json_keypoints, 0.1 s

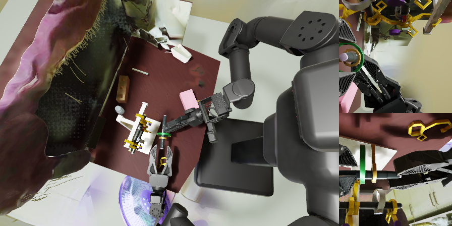R 384 3 118, 78 43 -46, 49 4 87, 14. L 387 83 114, 7 -99 13, -100 -8 -1, 47. Camera 348 126 859, 4 -25 -97, -99 -17 0
{"right": {"points": [290.8, -48.0, 173.5, 375.6, 2.5, 103.3, 392.5, 3.9, 133.0]}, "left": {"points": [378.1, 201.7, 98.1, 353.8, 80.5, 113.4, 420.2, 85.6, 114.4]}}

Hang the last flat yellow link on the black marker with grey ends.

{"right": {"points": [290.8, -48.0, 173.6, 379.2, 2.9, 109.6, 389.0, 3.7, 127.0]}, "left": {"points": [375.5, 240.3, 99.3, 351.1, 118.6, 111.4, 418.6, 124.4, 115.1]}}
